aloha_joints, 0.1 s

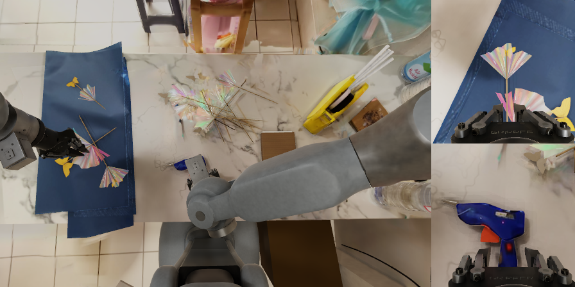R joints -161 -81 80 112 147 5 55, 297 23 26, 19 8 -98, 37 -93 -1, 49. L joints 121 35 -44 -101 0 -27 43, 359 363 109, -13 -8 -99, -52 85 0, 16. Camera 295 2 720, 15 -3 -99, 0 -100 3
[2.118, 0.616, -0.760, -1.767, 0.005, -0.464, 0.750, 0.15, -2.803, -1.416, 1.390, 1.950, 2.567, 0.080, 0.954, 0.48]

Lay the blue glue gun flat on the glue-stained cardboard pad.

[2.118, 0.616, -0.760, -1.767, 0.005, -0.465, 0.751, 0.16, -2.820, -1.427, 1.381, 1.924, 2.562, 0.078, 0.950, 0.06]
